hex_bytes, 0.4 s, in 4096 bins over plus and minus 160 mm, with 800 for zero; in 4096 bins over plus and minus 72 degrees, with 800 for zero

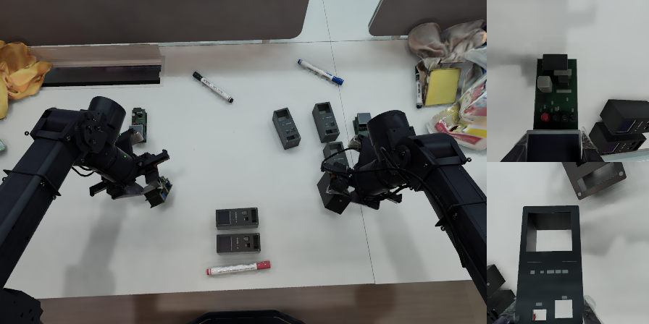R 206 642 189, -29 96 3, 91 28 -31, 39. L -194 649 203, 32 95 -7, 90 -28 33, 34. Camera 756, 1 93 38, 100 -1 0

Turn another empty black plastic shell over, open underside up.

78C9D5731891645B04FFF5825DA7B776360D53DFFF
